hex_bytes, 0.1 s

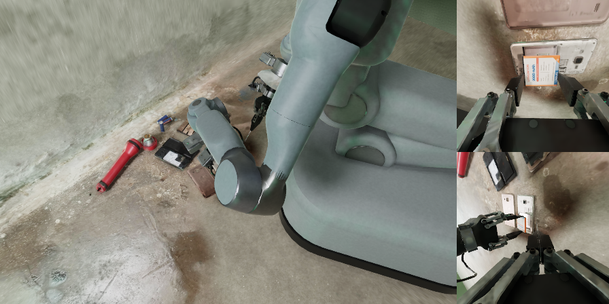R 82 889 842, -41 85 -34, 66 53 53, 2. L 8 979 749, 24 96 15, -50 -1 87, 52. Camera 1019, 0 77 64, 100 0 0

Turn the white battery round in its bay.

86283480280C8427CFFFF8417E07F18007DA81FE26
